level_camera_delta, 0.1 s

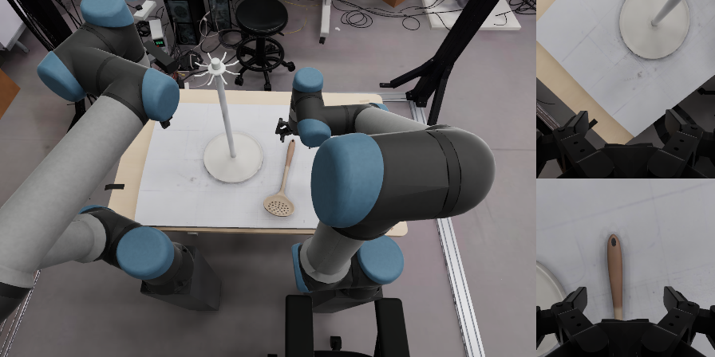R 115 858 574, 0 100 1, 97 0 -26, 85. L -278 632 502, -1 100 0, 74 1 -67, 85. Camera 948, 2 89 45, 100 -2 0

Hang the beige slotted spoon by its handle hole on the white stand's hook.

R477528490499494500500 L500500500
